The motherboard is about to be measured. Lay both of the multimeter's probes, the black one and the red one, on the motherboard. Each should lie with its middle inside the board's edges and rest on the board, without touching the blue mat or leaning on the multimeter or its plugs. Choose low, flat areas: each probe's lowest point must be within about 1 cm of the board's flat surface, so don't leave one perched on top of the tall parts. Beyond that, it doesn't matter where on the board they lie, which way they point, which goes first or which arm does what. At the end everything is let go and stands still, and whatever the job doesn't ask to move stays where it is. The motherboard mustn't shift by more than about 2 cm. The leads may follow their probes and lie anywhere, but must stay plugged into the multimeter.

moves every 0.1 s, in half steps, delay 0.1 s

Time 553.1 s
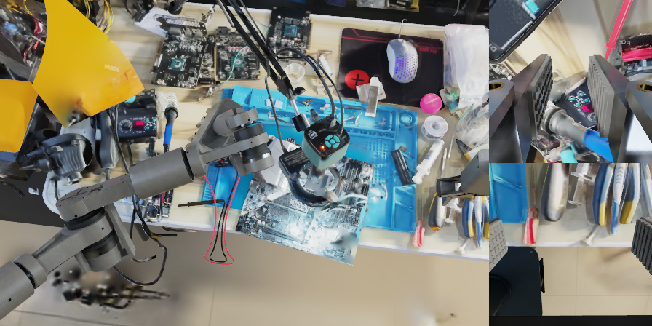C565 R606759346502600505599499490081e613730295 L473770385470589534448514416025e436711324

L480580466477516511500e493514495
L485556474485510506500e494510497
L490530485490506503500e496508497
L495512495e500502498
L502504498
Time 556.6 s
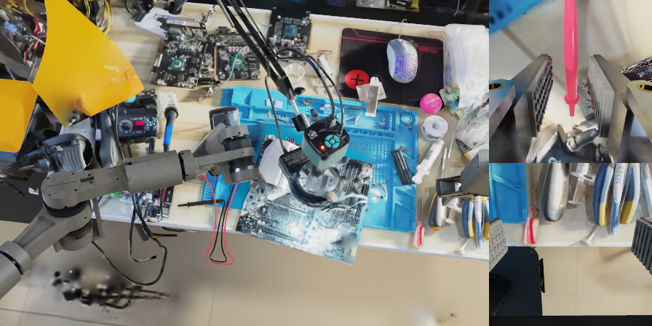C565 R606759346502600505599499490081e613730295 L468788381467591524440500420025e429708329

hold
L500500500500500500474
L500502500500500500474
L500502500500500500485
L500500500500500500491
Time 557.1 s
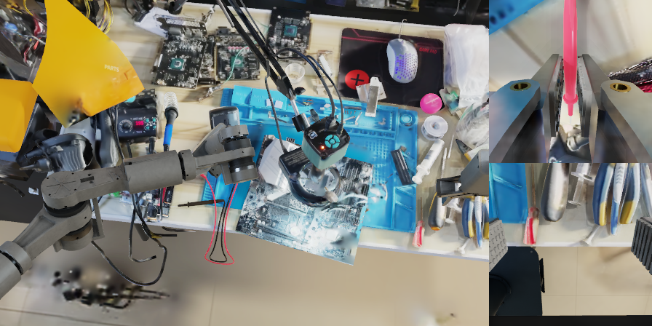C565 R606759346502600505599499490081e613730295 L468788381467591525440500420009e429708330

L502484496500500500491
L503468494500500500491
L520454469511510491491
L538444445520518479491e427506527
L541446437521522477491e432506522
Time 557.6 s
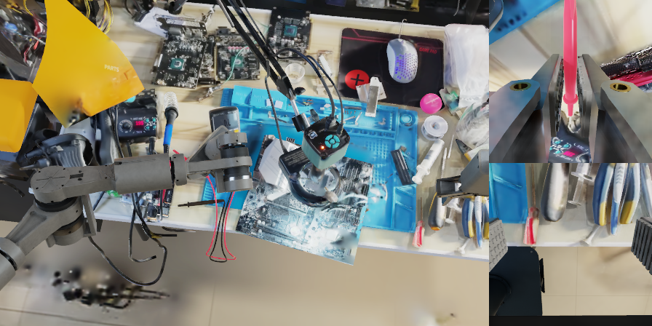C565 R606759346502600505599499490081e613730295 L473779374477591533435510425009e423708332

L537444437522522479491
L538444435521522477491
L537446435522522479491
L522472461511514489491
L505494491
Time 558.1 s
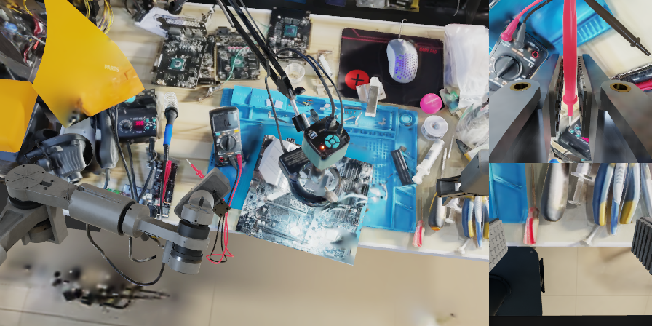C565 R606759346502600505599499490081e613730295 L481765359499586552427535441009e414711334

hold
hold
hold
L510502497500504500491e504498500
L531508488498516504491e515486504
L557514475497534508491e527472509
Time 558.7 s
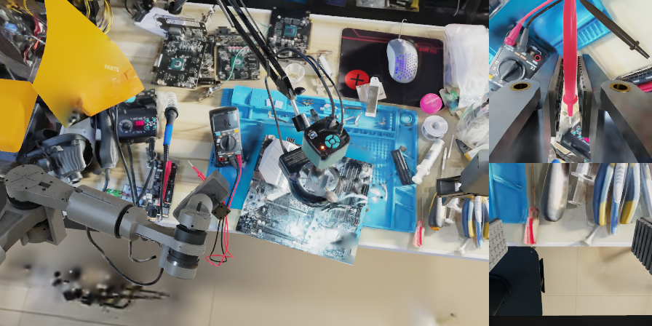C565 R606759346502600505599499490081e613730295 L483767359500586551424533444009e415709334

L577518467497548512491e537458510
L588524457498556514491e550448510
L593528451496562517491e555438507
L587534449496566519491e561430505
L579532456500564518491e560426499
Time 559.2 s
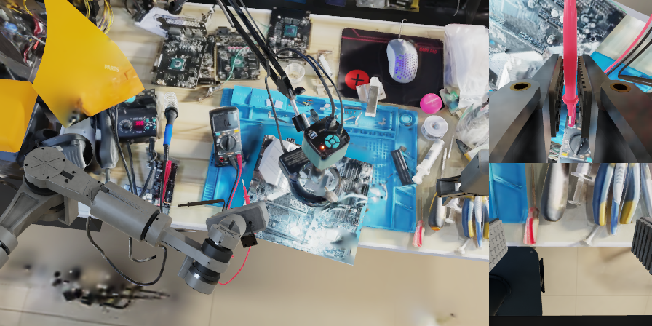C565 R606759346502600505599499490081e613730295 L507775345514589542402519493009e427695336

L568530464502562518491e562424493
L559528475502560518491e559424489
L551522490504552514491e555428485
L544514501505544511491e550432482
L535506510507538509491e542442481
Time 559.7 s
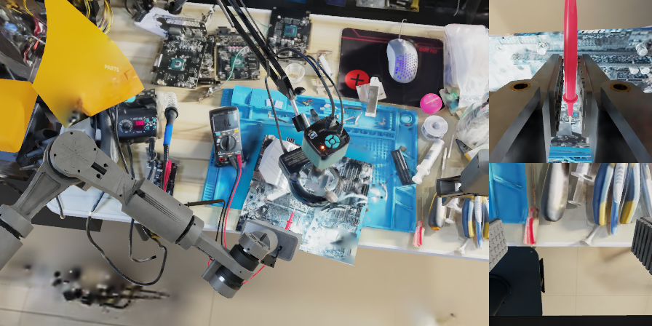C565 R606759346502600505599499490081e613730295 L523782339521592534411504545009e441678333

L530498515507530505491e532452484
L522496517506522503491e523464487
L516496512504512502491e515480490
L506498503e505494495
hold
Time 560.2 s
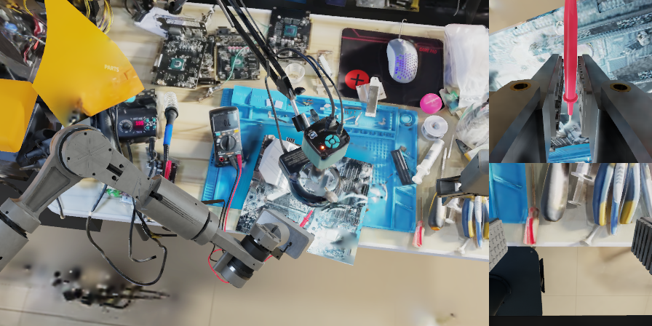C565 R606759346502600505599499490081e613730295 L528782341524591533419500559009e447669330

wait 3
L500502502
L500504502
L500506500
L500506502
L502504502
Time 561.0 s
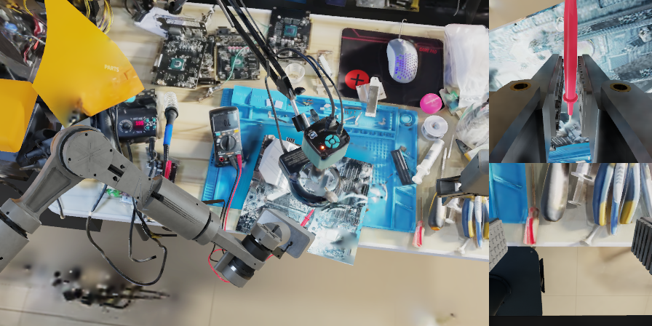C565 R606759346502600505599499490081e613730295 L528783342524591534420500559009e447669330

hold
L500504502
L500506502e494516503
L500506502e494518503
L502506500
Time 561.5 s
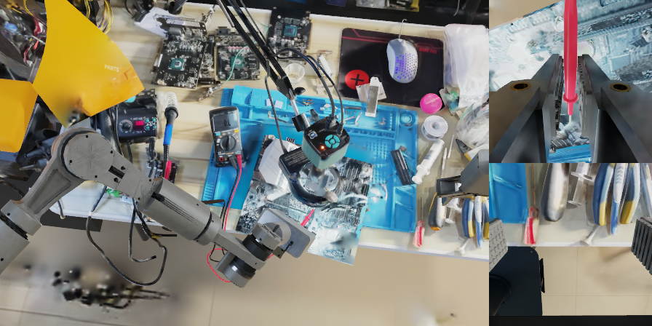C565 R606759346502600505599499490081e613730295 L529784342525591533420500560009e447671330

L500504500
L500504500
L502506502
L500500500
L500500500
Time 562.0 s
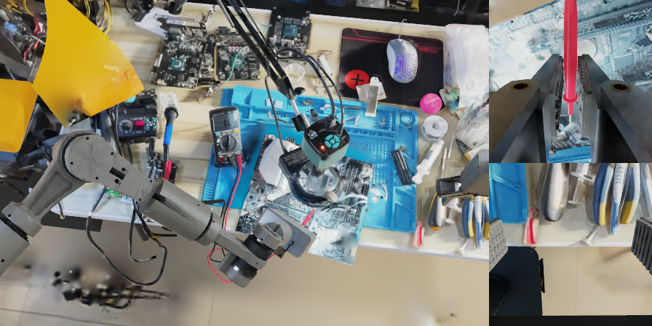C565 R606759346502600505599499490081e613730295 L529784342525591534420500560009e447672330

hold
L500500500
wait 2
L500500500500500500518
L500498500500500500518
L496484498500500500516
L494468497500500500505
L467454490505486493500
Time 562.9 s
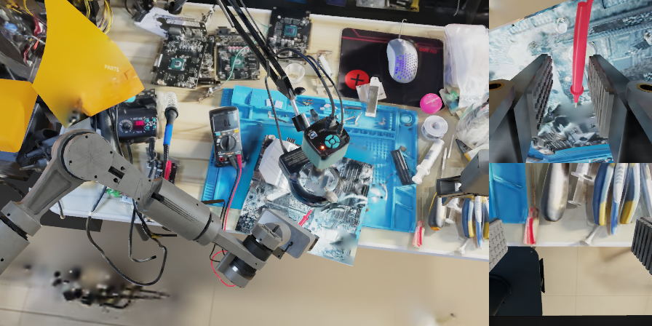C565 R606759346502600505599499490081e613730295 L528782341524591533420500560025e446670331

L442446483508470487500
L433444478508470485500
L437444477510470485500
L466468484505484491500
L494492499e493508505
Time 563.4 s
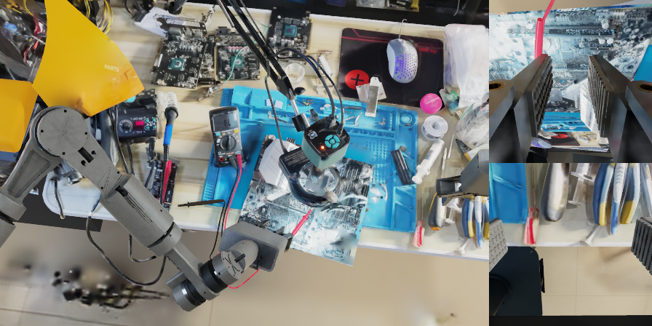C565 R606759346502600505599499490081e613730295 L513769336525585546408506538025e440664335

Le496510502
hold
hold
hold
L495502505498494500500e500500500
L478510521494478499500e494500503
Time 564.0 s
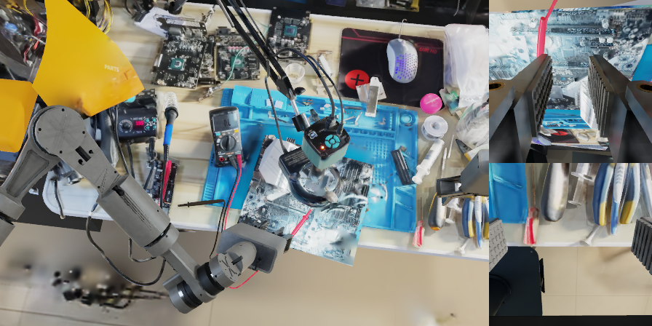C565 R606759346502600505599499490081e613730295 L513769337524585546407507537025e439664336

L458520537488458497500e487500508
L441528549481440496500e481500510
L428534553479424492500e475502513
L418534554479412490500e470502516
L415534548477402491500e468504516
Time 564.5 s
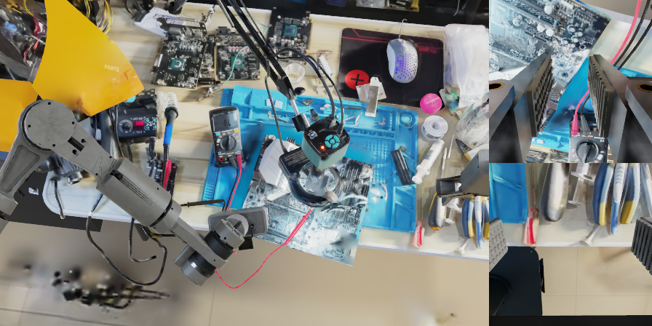C565 R606759346502600505599499490081e613730295 L496777350502592538405514473025e434664338

L418532538476398489500e466504516
L429526531478396488500e464502516
L440522521480400488500e465502514
L454516516482406488500e465502514
L464510516485416490500e469502512
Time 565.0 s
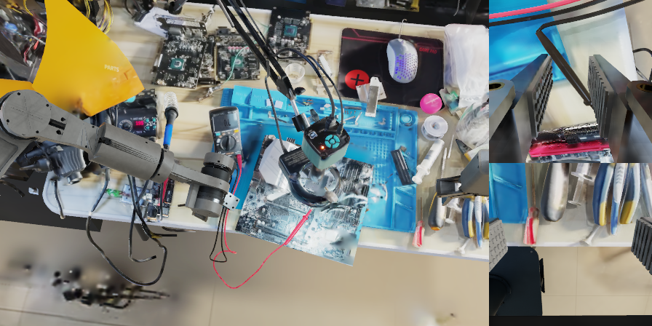C565 R606759346502600505599499490081e613730295 L478784356489599511472508404025e425665342

L475506513487430492500e475502509
L485504508489448495500e483502506
L493502507494470497500e492502503
L498502502498490498500e496502500
hold
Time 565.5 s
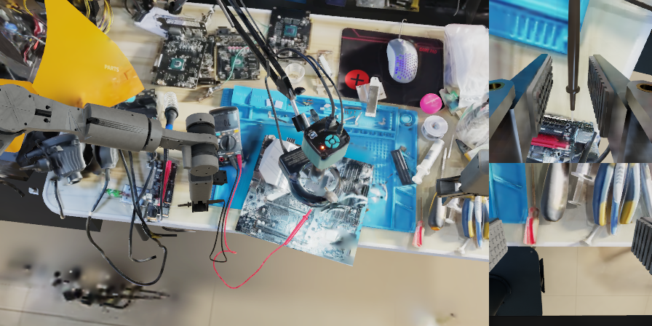C565 R606759346502600505599499490081e613730295 L474785359492600499512500401025e421665344

hold
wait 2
L498500498
L496502498
L496504500
L496504498500502502500
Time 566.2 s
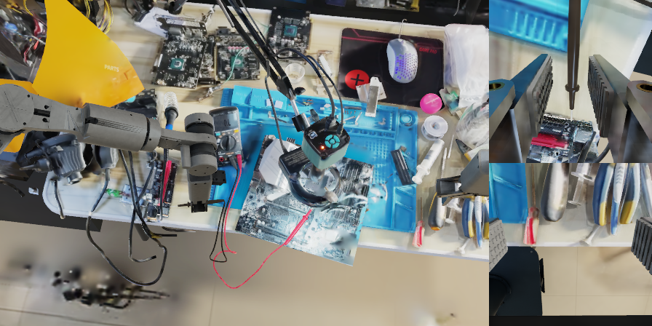C565 R606759346502600505599499490081e613730295 L474785359492600499513500401025e420665344

L496502497
L498502498
L498504498
L498504498
L498504500
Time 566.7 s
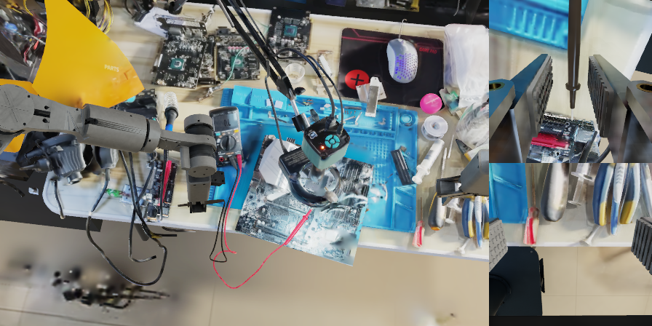C565 R606759346502600505599499490081e613730295 L473786358491600499512500401025e420666344

L498504500
L498504498
L498504500
L498506500
L500506498
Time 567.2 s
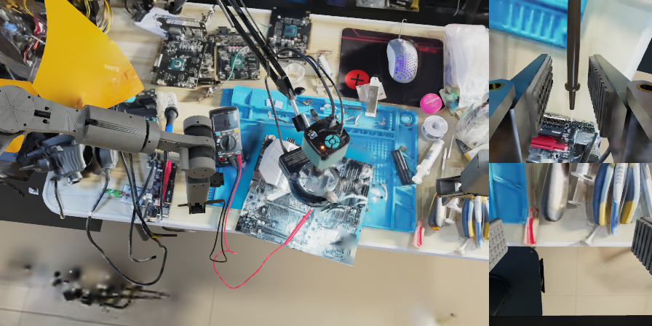C565 R606759346502600505599499490081e613730295 L473787358491600499512500401025e420666344

L500504498
L500504500
L500504500
L498506498
L498506498
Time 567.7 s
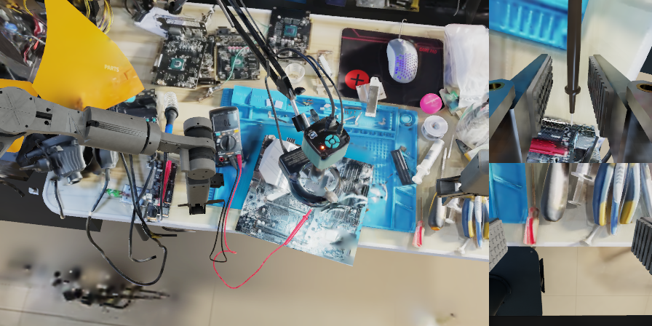C565 R606759346502600505599499490081e613730295 L473788358491600499512500401025e420667344

L500504500
L500504500
L498506500
L500500500
L500500500
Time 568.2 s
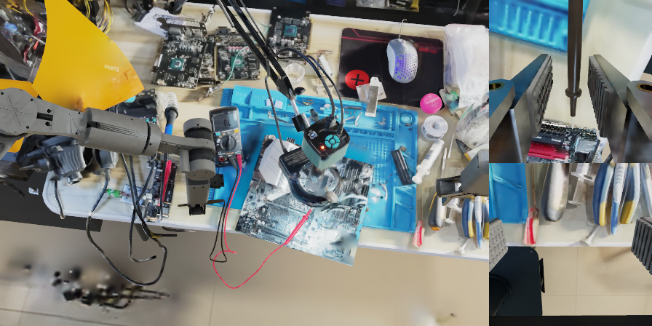C565 R606759346502600505599499490081e613730295 L473789358491600499512500401025e420668344

hold
L500500498
L498498498
L498496498
hold
hold
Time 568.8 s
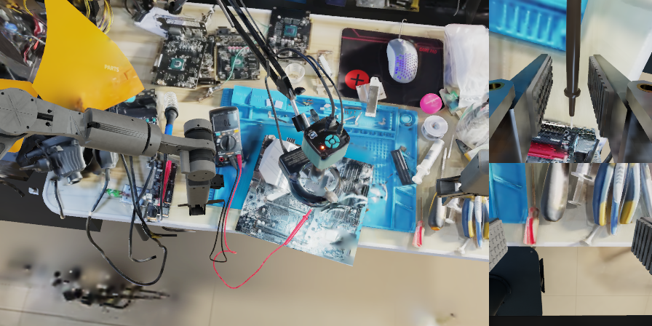C565 R606759346502600505599499490081e613730295 L473789358491600499511500401025e420668344

L500500500500500500474
L500502500500500500474
L500500500500500500485
L500500500500500500493
L504484500500500500493
